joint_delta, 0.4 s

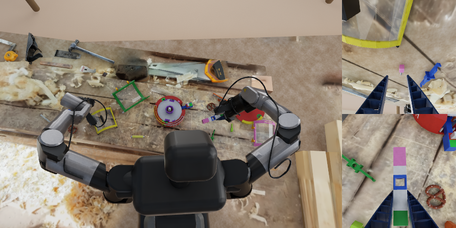R joints -77 -79 97 -85 44 -58 -15, 344 -258 48, -13 48 -87, 96 28 1, 22. L joints -79 88 -100 -88 -98 -42 27, 438 497 61, 30 19 -93, -56 83 -1, 33. Camera -14 33 1271, 30 -2 -95, -5 -100 1

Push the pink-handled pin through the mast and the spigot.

R499504432376652600353478 L500500500500500500500501
